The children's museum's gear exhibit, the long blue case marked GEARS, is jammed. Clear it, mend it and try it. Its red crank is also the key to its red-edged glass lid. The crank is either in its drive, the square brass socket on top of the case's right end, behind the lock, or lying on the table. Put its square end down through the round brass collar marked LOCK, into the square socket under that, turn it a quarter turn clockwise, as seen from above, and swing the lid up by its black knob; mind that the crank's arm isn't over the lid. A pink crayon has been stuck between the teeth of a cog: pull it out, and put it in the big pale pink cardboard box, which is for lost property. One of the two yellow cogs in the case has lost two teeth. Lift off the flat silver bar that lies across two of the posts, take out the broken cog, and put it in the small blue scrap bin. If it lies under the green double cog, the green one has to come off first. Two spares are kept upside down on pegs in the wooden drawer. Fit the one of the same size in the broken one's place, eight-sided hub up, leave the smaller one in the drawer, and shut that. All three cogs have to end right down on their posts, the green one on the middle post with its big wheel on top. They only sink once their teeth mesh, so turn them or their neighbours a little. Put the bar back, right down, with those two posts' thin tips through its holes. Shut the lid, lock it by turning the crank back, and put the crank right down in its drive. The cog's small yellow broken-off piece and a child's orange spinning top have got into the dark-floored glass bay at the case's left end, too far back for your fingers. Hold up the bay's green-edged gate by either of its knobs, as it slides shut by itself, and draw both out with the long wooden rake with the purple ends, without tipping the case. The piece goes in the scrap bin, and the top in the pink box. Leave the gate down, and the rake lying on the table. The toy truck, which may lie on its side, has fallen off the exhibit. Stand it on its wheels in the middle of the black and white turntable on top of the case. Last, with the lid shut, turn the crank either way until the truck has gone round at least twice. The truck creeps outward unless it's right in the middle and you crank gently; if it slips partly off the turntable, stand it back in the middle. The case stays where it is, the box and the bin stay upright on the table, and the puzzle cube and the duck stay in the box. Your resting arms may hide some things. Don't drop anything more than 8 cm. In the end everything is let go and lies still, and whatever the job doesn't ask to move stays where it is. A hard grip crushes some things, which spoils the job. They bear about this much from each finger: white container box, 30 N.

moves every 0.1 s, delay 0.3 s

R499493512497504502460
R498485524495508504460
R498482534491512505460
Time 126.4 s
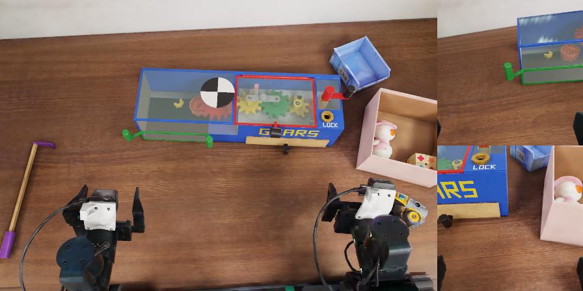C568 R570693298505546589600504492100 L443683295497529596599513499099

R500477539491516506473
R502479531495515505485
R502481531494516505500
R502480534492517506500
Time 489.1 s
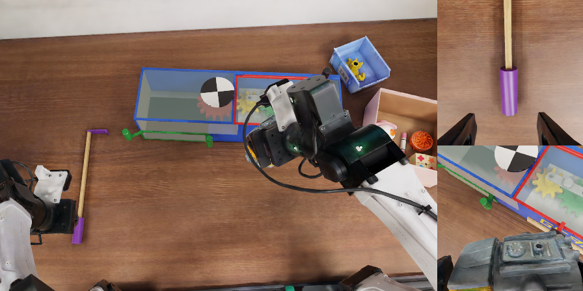C568 R520665322458576550586514549088 L413705282500599510600500502046

R492502529509502509490
R491504528508502508490
R488502533511502510490
R491503528509502509490
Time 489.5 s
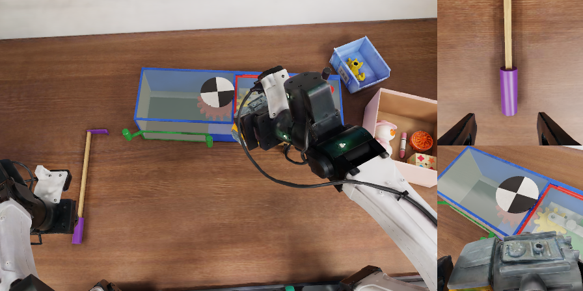C568 R515666332452564559585517551088 L413705282500599510600500502046

R492510527508502509490
R489510533511502511490
R492509528508502508490
R494517525505502507490
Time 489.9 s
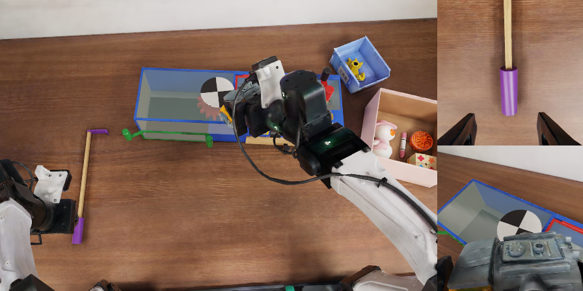C568 R510666341445549568583518553088 L413705282500599510600500502046

R494513527508503509490
R494512528509503509490
R499516518503502505490
R499514515502502504490
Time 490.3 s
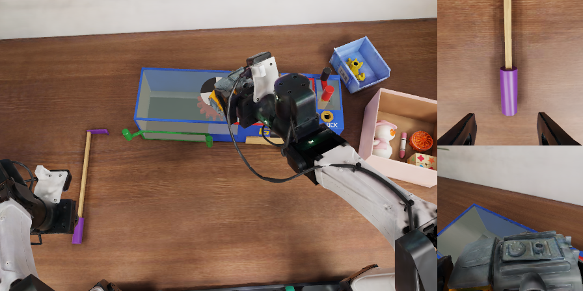C568 R505667350441533574581520556088 L413705282500599510600500502046

R498506515504501505490
R496506515505501505490
R497508514503501504490
R497507512502501503490
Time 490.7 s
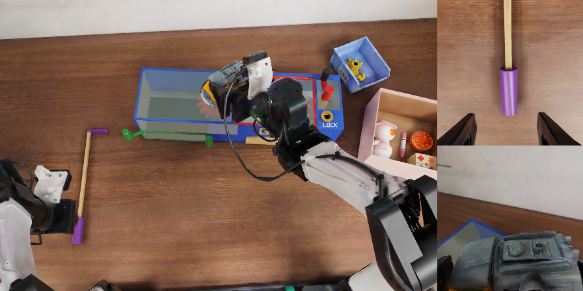C568 R502670355439521577579521557088 L413705282500599510600500502046

R497504511503501503490
R496501512504501504490
R496501512504501504490
R497501511503501503490
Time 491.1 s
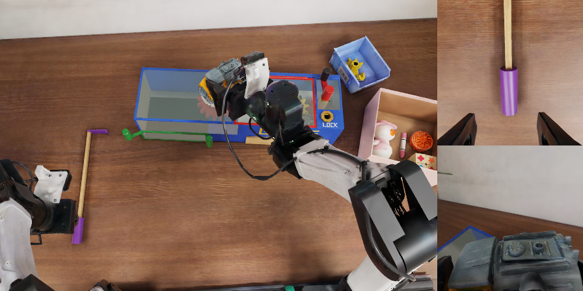C568 R500673358439517577579521557088 L413705282500599510600500502046

R498498509502501503490
R499495508502501502490
R499493508502501502490
R499493508
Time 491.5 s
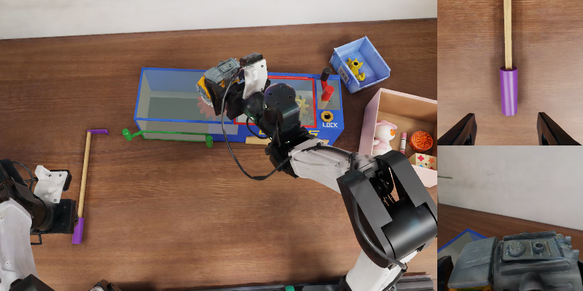C568 R499675359439514578579522558088 L413705282500599510600500502046

R499493508
R500492507
R500493505
R501495503
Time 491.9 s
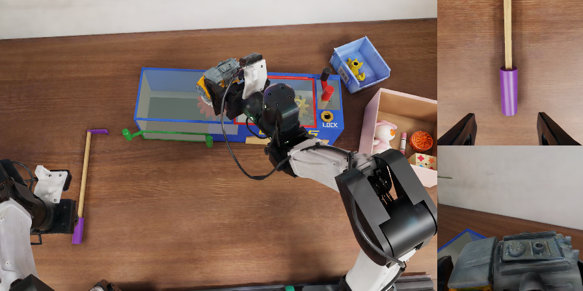C568 R499676360439513578579522558088 L413705282500599510600500502046

R501499502
R502500501
hold
hold
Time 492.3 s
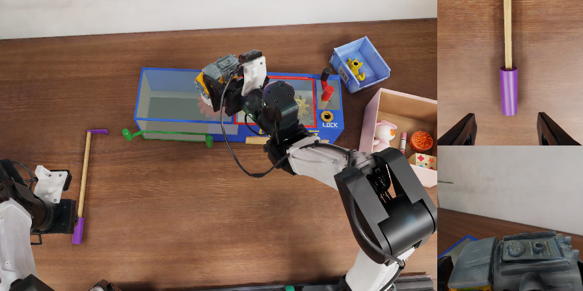C568 R499674361439511578578522558088 L413705282500599510600500502046

hold
R500503500
R499507499
R499512498
R500516498
R500518497
R501519495
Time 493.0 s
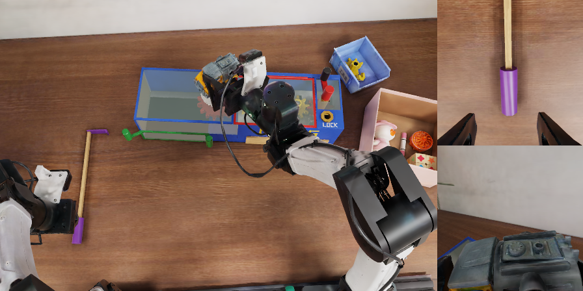C568 R498674361439509578578522559088 L413705282500599510600500502046

R501520494497500499490
R501522493497500499490
R501523493496500498490
R501522493495500498490
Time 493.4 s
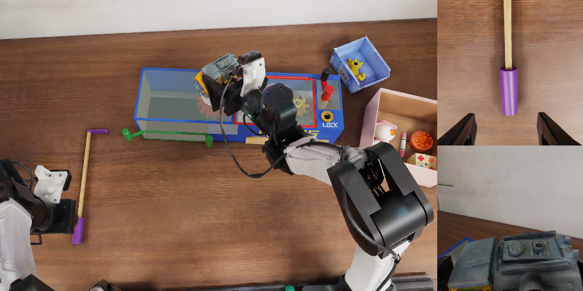C568 R498675362439508579578522559088 L413705282500599510600500502046

R501517493496500498490
R501515493496500498490
R501515493496500498490
R501515493496500498490
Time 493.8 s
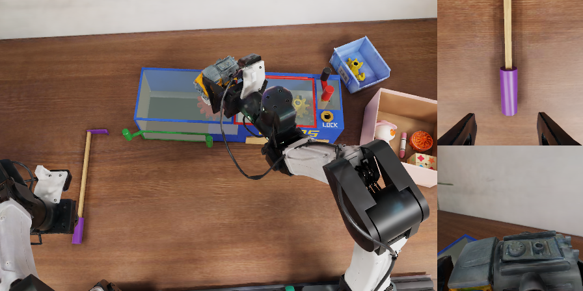C568 R498677362439508579578522559088 L413705282500599510600500502046

R500511495497500499490
R499506497
R498504498
R499503498
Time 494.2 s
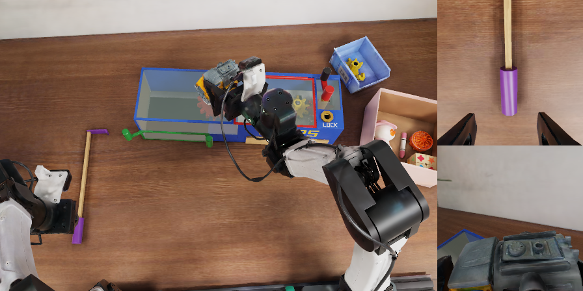C568 R499680361439510579578523558088 L413705282500599510600500502046

R500502499
hold
hold
hold
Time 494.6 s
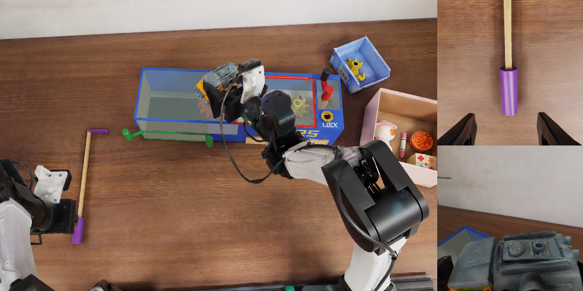C568 R498680360439511578578523558088 L413705282500599510600500502046

R500501500500500499514
R500501500500500499513
R500501500500500500509
hold
hold
